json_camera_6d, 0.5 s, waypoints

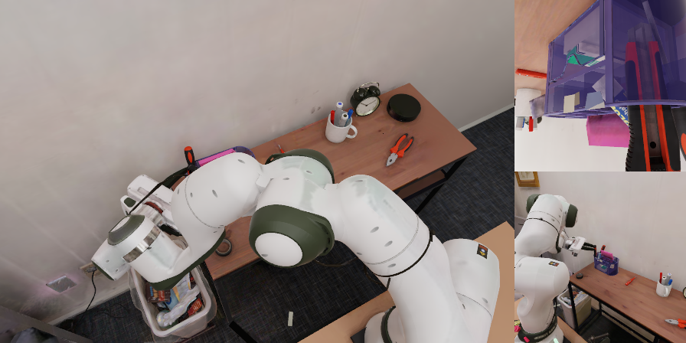R -181 9 1016, 51 -60 62, -85 -46 26, 38. Camera 1031, 0 -53 -85
{"arm": {"position": [-0.181, 0.009, 1.016], "rotation": [-0.133, 0.661, 0.739, -0.852, -0.457, 0.255], "gripper": 0.038}}

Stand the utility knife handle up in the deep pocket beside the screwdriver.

{"arm": {"position": [-0.183, 0.019, 1.033], "rotation": [-0.148, 0.657, 0.739, -0.849, -0.468, 0.246], "gripper": 0.000}}
